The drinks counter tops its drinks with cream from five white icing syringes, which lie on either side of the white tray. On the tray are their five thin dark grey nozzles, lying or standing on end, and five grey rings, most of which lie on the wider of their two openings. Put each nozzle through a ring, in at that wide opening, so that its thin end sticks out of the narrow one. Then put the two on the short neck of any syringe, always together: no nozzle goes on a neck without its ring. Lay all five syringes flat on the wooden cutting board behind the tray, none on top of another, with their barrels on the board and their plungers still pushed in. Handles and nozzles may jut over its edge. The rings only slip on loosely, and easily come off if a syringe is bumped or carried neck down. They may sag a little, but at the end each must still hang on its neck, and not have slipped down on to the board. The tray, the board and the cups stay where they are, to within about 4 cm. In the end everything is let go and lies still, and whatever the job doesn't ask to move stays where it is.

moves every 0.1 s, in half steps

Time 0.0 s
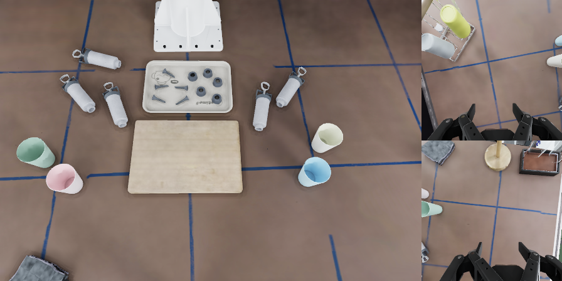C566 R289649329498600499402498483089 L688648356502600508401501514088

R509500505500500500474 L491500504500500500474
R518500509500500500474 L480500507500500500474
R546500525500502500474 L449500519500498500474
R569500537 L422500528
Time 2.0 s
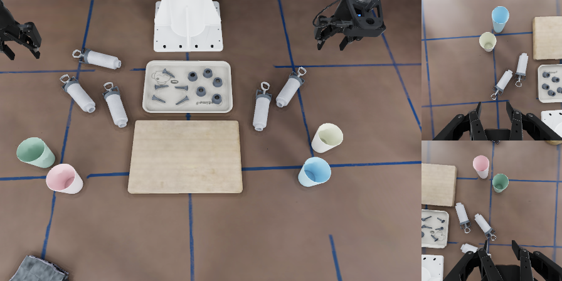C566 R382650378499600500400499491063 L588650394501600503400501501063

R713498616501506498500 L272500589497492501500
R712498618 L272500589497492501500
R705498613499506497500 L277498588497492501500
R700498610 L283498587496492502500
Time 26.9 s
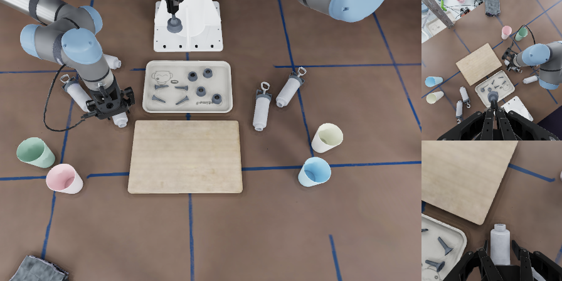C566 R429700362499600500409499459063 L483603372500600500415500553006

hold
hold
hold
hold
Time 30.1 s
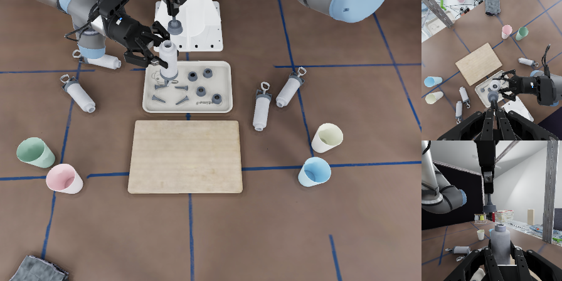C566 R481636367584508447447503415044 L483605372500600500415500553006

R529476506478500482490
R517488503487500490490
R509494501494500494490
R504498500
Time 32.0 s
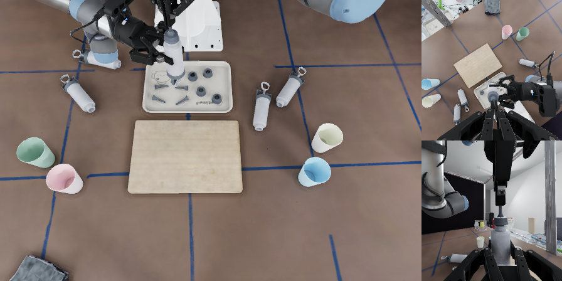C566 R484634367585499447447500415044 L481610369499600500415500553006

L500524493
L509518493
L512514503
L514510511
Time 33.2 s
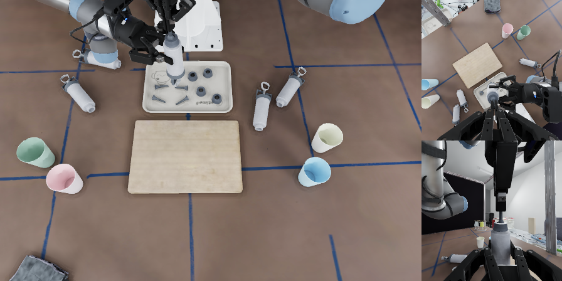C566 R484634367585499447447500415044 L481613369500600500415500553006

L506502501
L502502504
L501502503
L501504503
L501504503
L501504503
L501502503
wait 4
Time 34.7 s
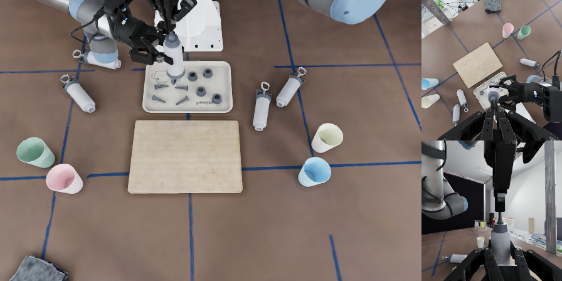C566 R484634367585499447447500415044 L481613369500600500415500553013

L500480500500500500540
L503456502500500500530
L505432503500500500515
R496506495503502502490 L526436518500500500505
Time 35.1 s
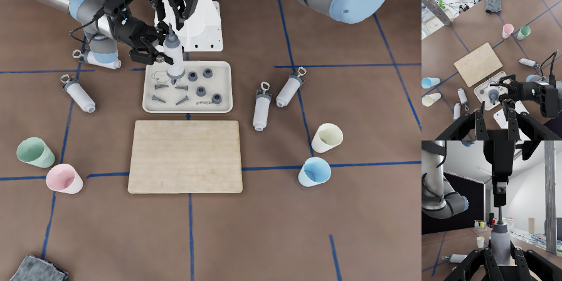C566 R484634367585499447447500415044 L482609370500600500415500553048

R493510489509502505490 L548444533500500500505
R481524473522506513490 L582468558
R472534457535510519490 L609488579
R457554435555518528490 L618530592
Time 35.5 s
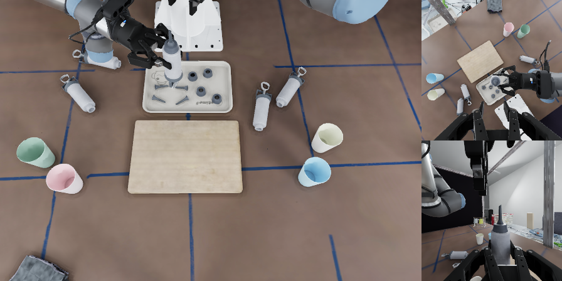C566 R482636364583507445445504417044 L490604376500600500415500552051

R444568415571524538490 L615562599
R430586395586536547490 L591610594
R418598381596546553490 L564646587
R407608372601558558490 L539674579
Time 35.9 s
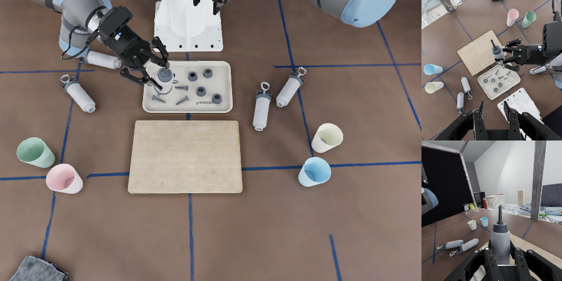C566 R476646353572541444433519428044 L502616387500600500415500552051

R398612367603568562490 L521694573
R393612364599576564490 L512704570
R393608364594582565490 L506708569
R399608369586582566490 L505714566
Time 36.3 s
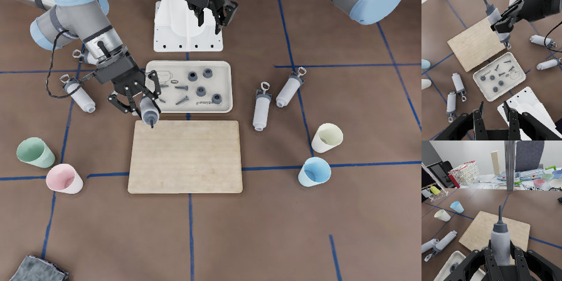C566 R464661336540579453411521460044 L503640396500600500415500553051

R405612375580580564490 L502714567
R421616394570566554490 L504712563
R440620410560552543490 L502708562
R459618431550536530490 L502688550
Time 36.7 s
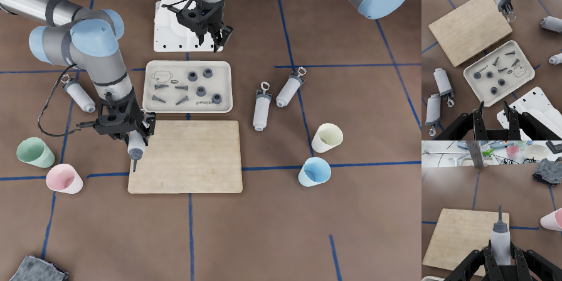C566 R455676322508596473401505491044 L504665403500600500415500553051

R476616446543522518490 L502668539
R488600462535512512490 L502630527
R493588473529506506490 L502600515
R499566483524502503490 L502564508
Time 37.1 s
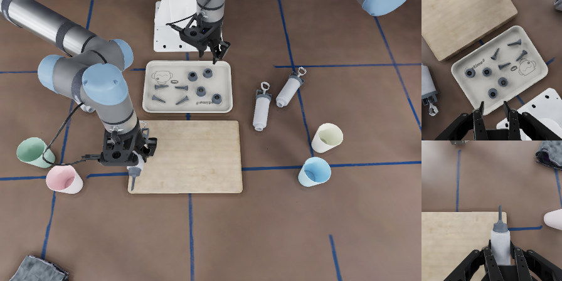C566 R452689317500599488400500499044 L504682407500600500415500553051

R499552490522502502490 L501538505
R500538496519500500490 L501522503
R501528498517500499490 L500512500
R501518498512500500490 L500506500
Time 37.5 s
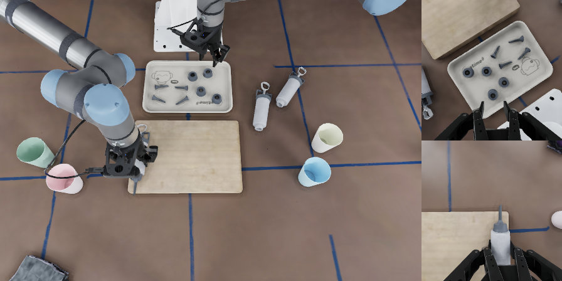C566 R452695317499600497400499499044 L504685407500600500415500553051

R501510498507500500490
R501504498
R501502498
hold
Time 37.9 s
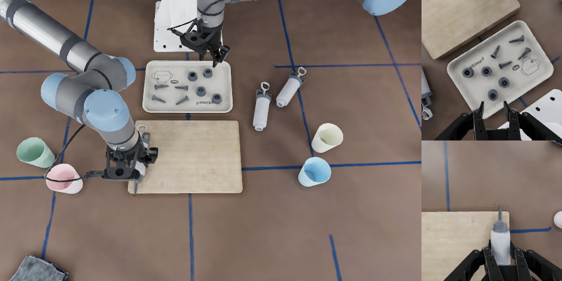C566 R452696317499600499400499499044 L504686407500600500415500553051

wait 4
L500508500
R500502500 L500516500
L500540500
L500562500
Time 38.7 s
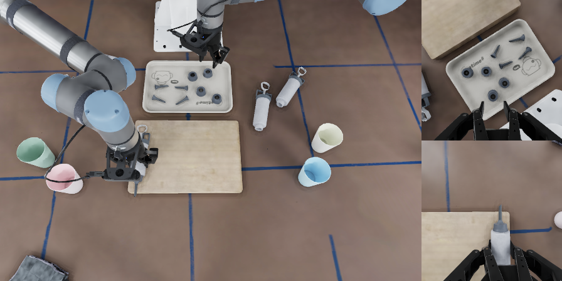C566 R452696316499600499400499499044 L504688407500600500415500553051

L500574500
L500578500
L500568500
L500556500
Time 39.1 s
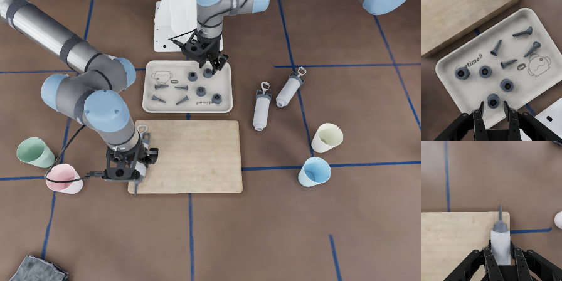C566 R452696316499600499400499499044 L504696407500600500415500553051

L500538500
L500524500
L500514500
L500506500
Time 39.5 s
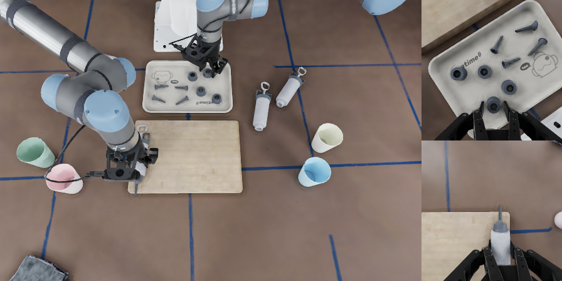C566 R452696316499600499400499499044 L504700407500600500415500553051

hold
hold
hold
hold
R500502500500500500514 L500498500500500500460
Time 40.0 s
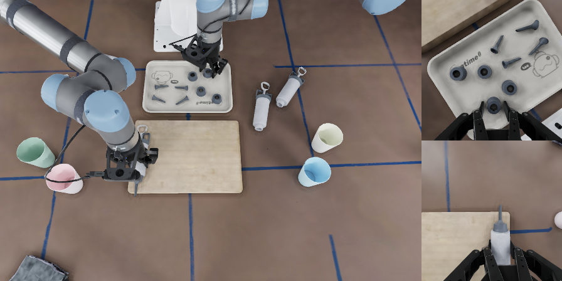C566 R452696316499600499400499499044 L504701407500600500415500553051

R500502500500502500508 L500496500500500500460
R500502500500500500508 L500498500500500500460
R499502502500500500508
R499492502500500500508 L500498500500500500465
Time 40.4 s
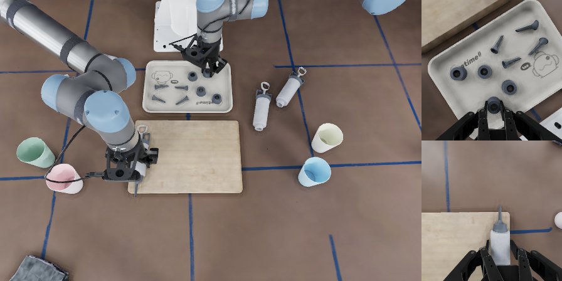C566 R452696316499600499400499499054 L504700407500600500415500553032

R501480503 L500498500500500500469
R501448503 L500488500500500500469
R499420502 L500480500500500500469
R497392501 L500448500
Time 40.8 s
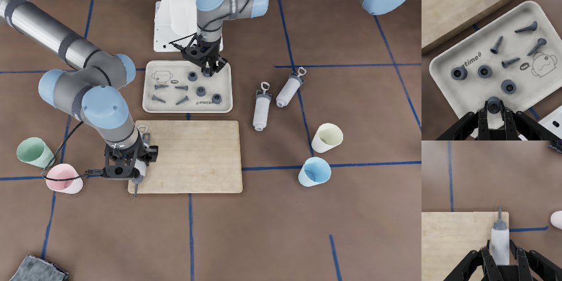C566 R453691316500600499400500499052 L504699408500600500415500553032

R497374501 L501420498
R498384515502492501500 L507386488
R497400528502484501500 L513358478
R498434557502468504500 L529340452
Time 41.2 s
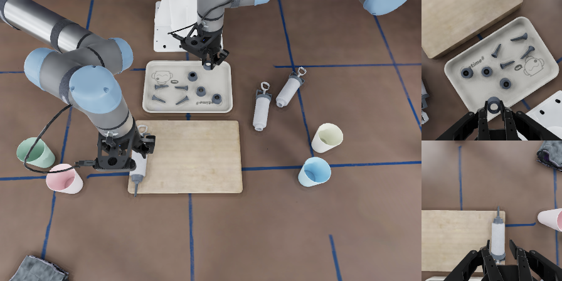C566 R453677318499600500400499496052 L505687406500600500415500553032

R501464584503454507500 L543328428
R502488620505434508500 L556322407
R506504653507418509500 L563318395
R506514681508402510500 L567316388
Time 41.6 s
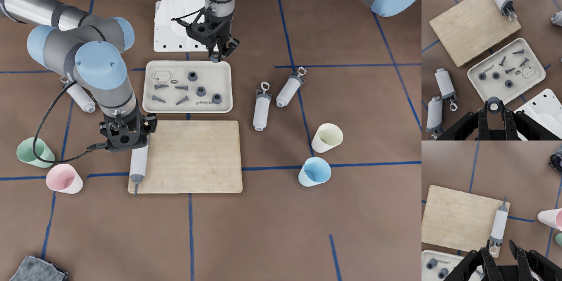C566 R453674330496600501404497472052 L510666396500600500415500553032

R508518701510392511500 L568314387
R507520710513386510500 L568318387
R508520717514382511500 L569320390
R506520704515388509500 L562338400
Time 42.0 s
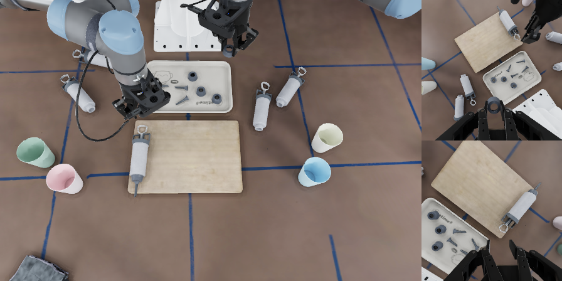C566 R454677355491600503427495432052 L519644383500600500415500553032

R507520691515396509500 L555356412
R504534656514416508500 L541388431
R504548626513432505500 L531416449
R501554584510454503500 L520446467
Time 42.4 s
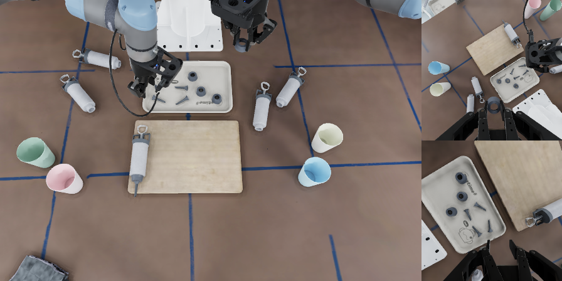C566 R455681374486599504458498409052 L524629374500600500415500553032

R500552554506472501500 L512468479
R500540531502484501500 L505482487
R499528518502492501500 L502490492
R498516511 L500494496
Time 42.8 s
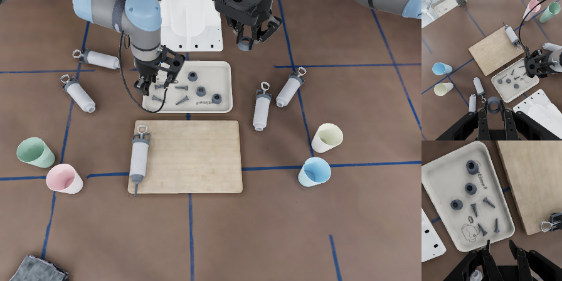C566 R456685379486599505466500406052 L525626372500600500415500553032

R499508506 L499496497
R498506503
R498504503
R499502502
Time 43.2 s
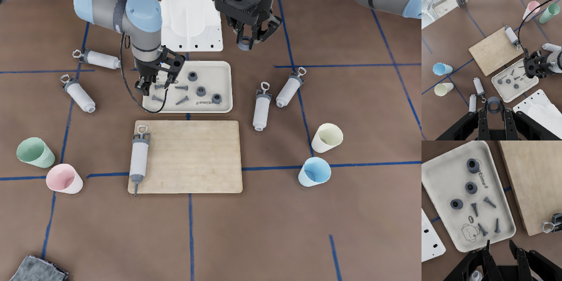C566 R456686380485599505467500406052 L525626372500600500415500553032

R499502502
hold
hold
R498508499498500499485
R498516499498498499485
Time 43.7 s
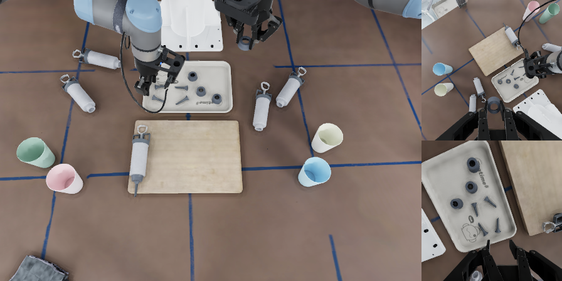C566 R455687380485599505467500406052 L525626372500600500415500553032

R498540499498498499485
R498560499
R500572500500498500492
R500576500
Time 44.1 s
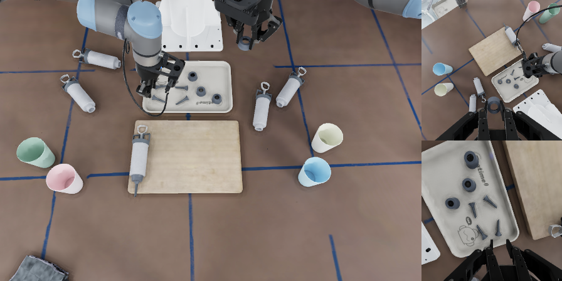C566 R455693380486599505468500405037 L525626372500600500415500553032

R500566500
R500554500
R500536500
R501522498
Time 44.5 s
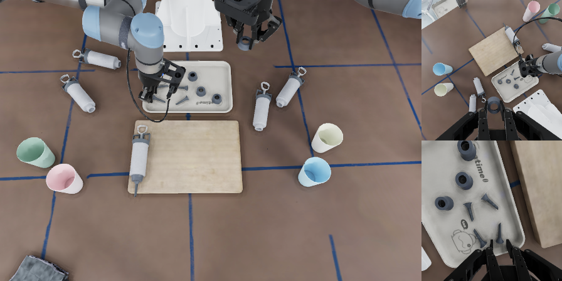C566 R455700380485599505468500405037 L525626372500600500415500553032

R501512498
R501506498
hold
hold
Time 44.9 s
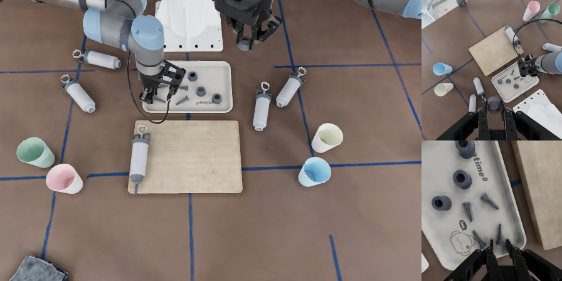C566 R455701380485599505468500405037 L525626372500600500415500553032

hold
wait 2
R501498498500500500464
R500496500500500500464
R500498500500500500464
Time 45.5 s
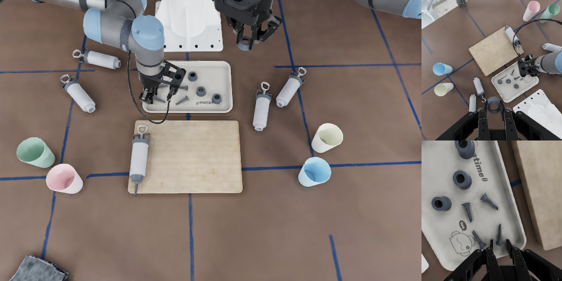C566 R455701380485599505468500405032 L525626372500600500415500553032

hold
R498500499499500502473
R498500499499500502481
R498488499500500500481
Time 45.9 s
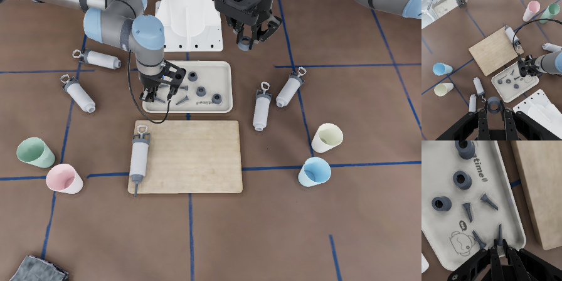C566 R455701380485599504468499405020 L525626372500600500415500553032

R500478500500500500481
R499446502 L490496501
R500416500 L480492502
R504380498493502491490 L451480508
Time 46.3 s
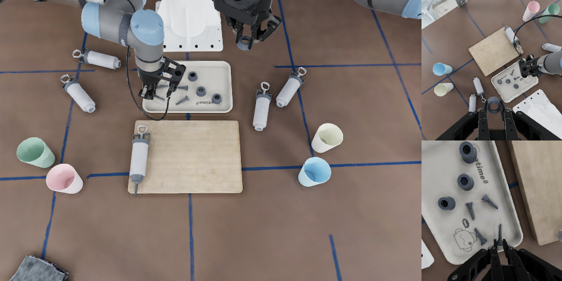C566 R455696380485599504468499405020 L524626372500600500415500553032

R510354495489502484490 L423470512
R528350489474506459490 L383454516
R539354481461508437490 L350442520
R555360475449512414490 L325442512
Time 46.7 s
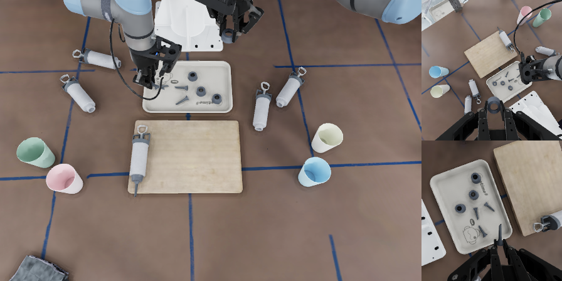C566 R458679378499600495466495406020 L512621373500600500415500553032

R568364473441512397490 L311446504
R573364471438514386490 L322464486
R576362471438512379490 L338480475
R575360473440512375490 L372492472
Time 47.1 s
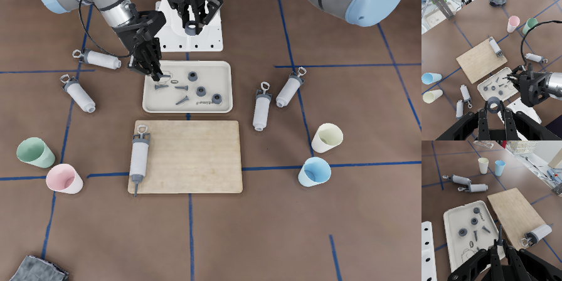C566 R468664374541586469458488410020 L491616372500600500415500552032

R572358473442510372490 L403500472
R565362474443508373490 L437500481
R562364474444506371490 L463500487
R552376475450504381490 L480500495
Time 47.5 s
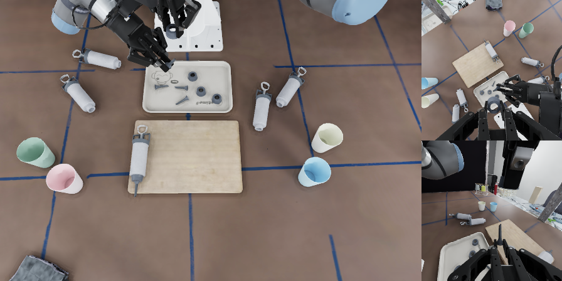C566 R477649371574548452451490414020 L482616370500600500415500552032

R546388478454504391490 L489500498
R534410483463502410490 L494500499
R522432487473502432490 L496500500
R510458495484500457490
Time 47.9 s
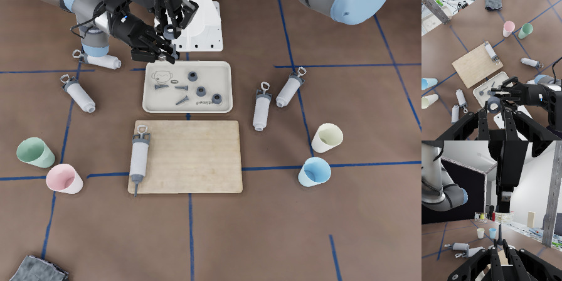C566 R482637369584508447447496415020 L481616369500600500415500553032

R504476498491500476490
R501488498496500488490
R500496500497500493490
hold
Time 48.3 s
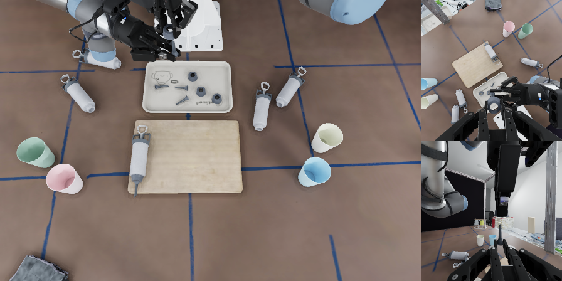C566 R483635368585501447447498415020 L481616369500600500415500553032

hold
hold
hold
hold
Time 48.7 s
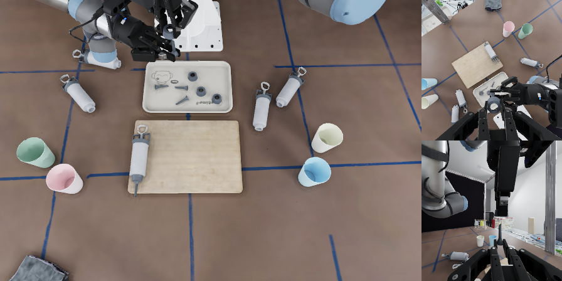C566 R483635368585500447447498415020 L481616370500600500415500553032

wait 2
L503512499
L504524500
L503544502
L503560502
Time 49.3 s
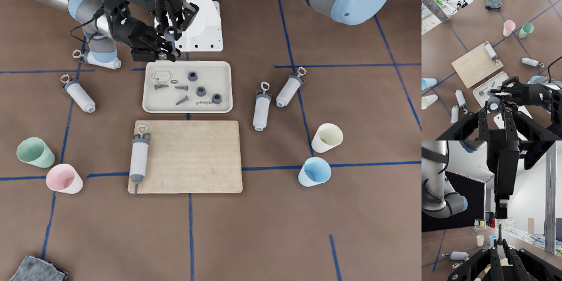C566 R483635368585500447447498415020 L481619370500600500415500553032

L502568501
L502574501
L500564500
L500556500
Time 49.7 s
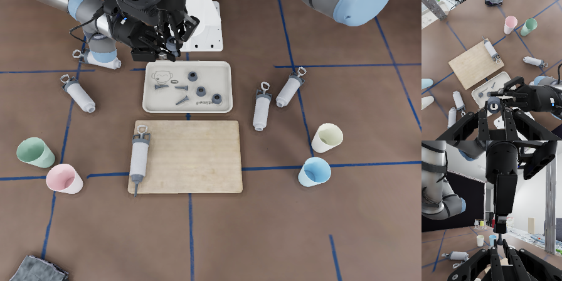C566 R483635368585500447447498415020 L482627370500600500415500553032

L500538500
L500526500
L500514500
L500508500
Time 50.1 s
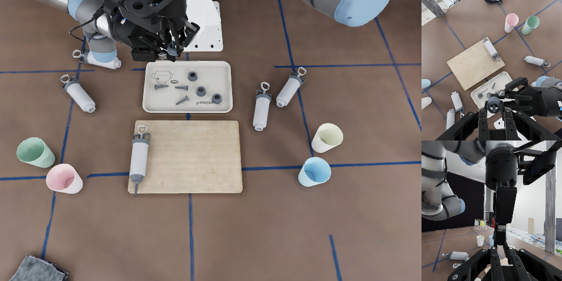C566 R483635368585500447447498415020 L482630370500600500415500553032

L500506500
hold
hold
hold
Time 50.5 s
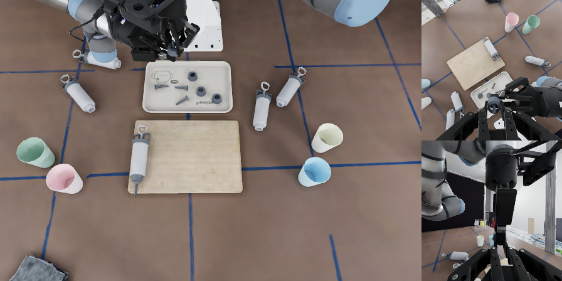C566 R483635368585500447447498415020 L482631370500600500415500553032

L500500500500500500514
L500498500500502500511
L498488499500502500511
L498480499500502500511
